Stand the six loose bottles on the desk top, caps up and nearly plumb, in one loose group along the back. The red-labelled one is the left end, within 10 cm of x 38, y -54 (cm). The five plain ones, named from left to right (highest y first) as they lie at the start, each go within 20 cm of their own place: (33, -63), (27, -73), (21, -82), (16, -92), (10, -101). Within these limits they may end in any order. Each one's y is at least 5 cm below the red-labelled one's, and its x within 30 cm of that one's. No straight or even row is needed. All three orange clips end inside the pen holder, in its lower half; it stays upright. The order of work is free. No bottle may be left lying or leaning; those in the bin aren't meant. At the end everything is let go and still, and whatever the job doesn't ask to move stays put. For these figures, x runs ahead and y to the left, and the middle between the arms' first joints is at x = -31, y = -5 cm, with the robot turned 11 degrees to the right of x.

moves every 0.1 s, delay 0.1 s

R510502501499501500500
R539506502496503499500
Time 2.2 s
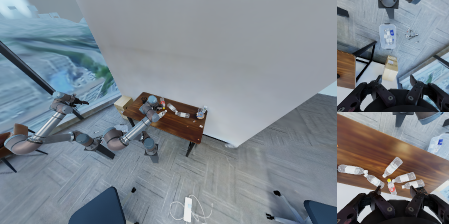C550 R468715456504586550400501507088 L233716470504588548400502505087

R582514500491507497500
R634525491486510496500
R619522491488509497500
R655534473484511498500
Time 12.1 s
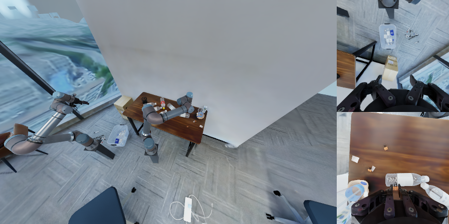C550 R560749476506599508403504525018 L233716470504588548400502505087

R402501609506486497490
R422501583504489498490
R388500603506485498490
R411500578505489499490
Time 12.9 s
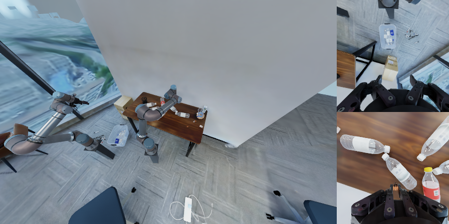C550 R516749516506598518400505505018 L233716470504588548400502505087

R359500567506485501490
R390500549505488501490
R357499552506486502490
R389499537505489502490
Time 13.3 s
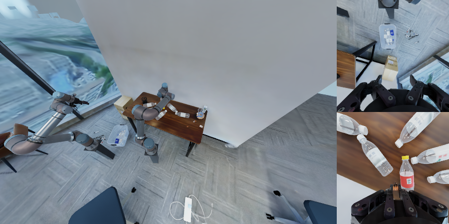C550 R482749532503597523400504493018 L233716470504588548400502505087

R359499537506486502490
R392499525505490502490
R367499523506487503490
R399499515504490502490
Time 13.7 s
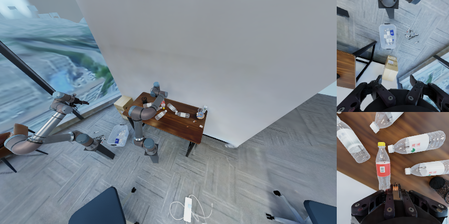C550 R452749539498596528401503483018 L233716470504588548400502505087

R379500511504489503490
R370500506504488503490
R395499503503490503490
R395498499504490503490
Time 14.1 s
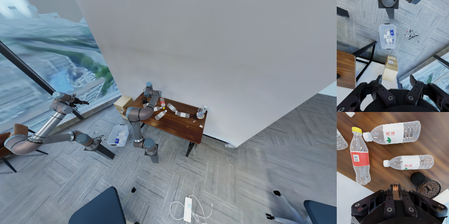C550 R427749541494595530403502475018 L233716470504588548400502505087

R408498496503491503490
R426499495503493502490
R448500496502495502490
R469500497501497501490
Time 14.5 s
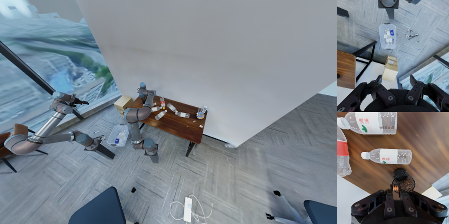C550 R407748540490594532405500469018 L233716470504588548400502505087

R484500498
R492501499
R497501499
hold
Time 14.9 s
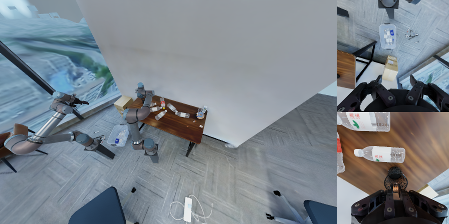C550 R403748540489594532405500467018 L233716470504588548400502505087

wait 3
R499506501
R498511502
R497517504
R497521505
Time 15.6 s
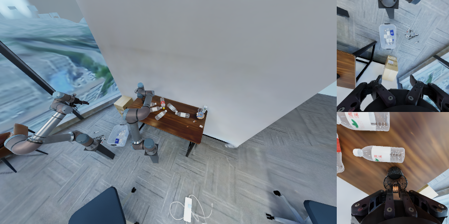C550 R402750540489594532405500467018 L233716470504588548400502505087

R498518504
R498519505
R498519505
R498521506
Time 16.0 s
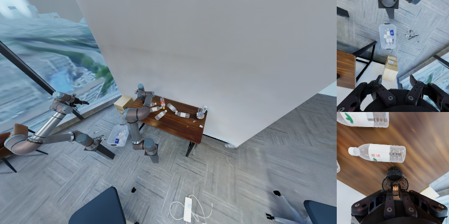C550 R401754541489594532405500467018 L233716470504588548400502505087

R498523507
R498524508
R498520507
R498516505
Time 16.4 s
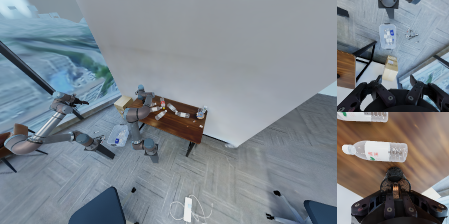C550 R401760543489594532405500467018 L233716470504588548400502505087

R499512504
R499508502500500500514
R500505501500500500514
R500503501500500500514
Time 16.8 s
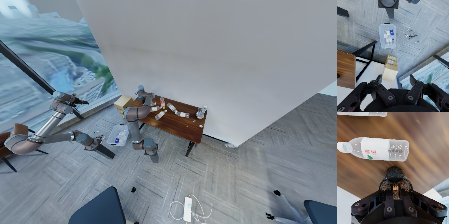C550 R401762544489594532405500467018 L233716470504588548400502505087

R500502500500500500514
R500501500500500500508
hold
hold
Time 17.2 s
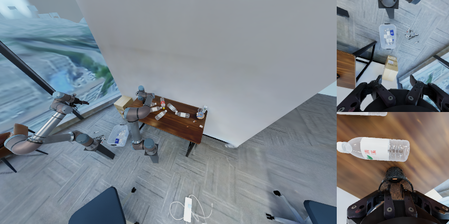C550 R401762544489594532405500467032 L233716470504588548400502505087

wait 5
R502488496
R503475492
R503462492
R503451494
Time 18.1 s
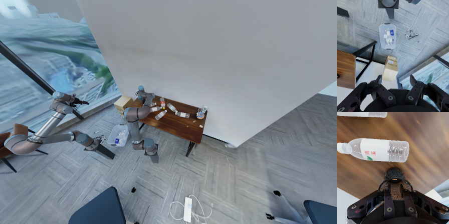C550 R401760543489594532405500467032 L233716470504588548400502505087

R506451496500500500511
R509454498500500500511
R508466499500500500511
R506476500501500500511
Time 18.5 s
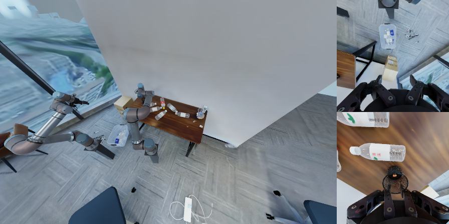C550 R402749542489594531405500467042 L233716470504588548400502505087

R504485500
R502491500
R502494500
R501495500
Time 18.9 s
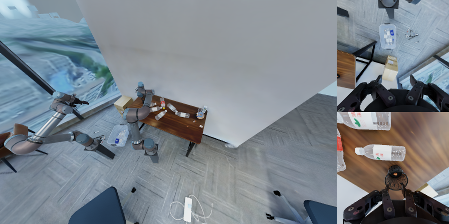C550 R403747542489594532405500467042 L233716470504588548400502505087

R501496500
R500497500
hold
hold
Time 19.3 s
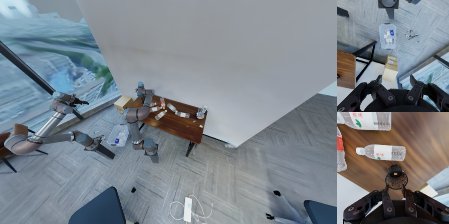C550 R403746542489594533405500467042 L233716470504588548400502505087

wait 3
R507502501
R526503501499501498500
R556505501498502497500
R592508497497503495500
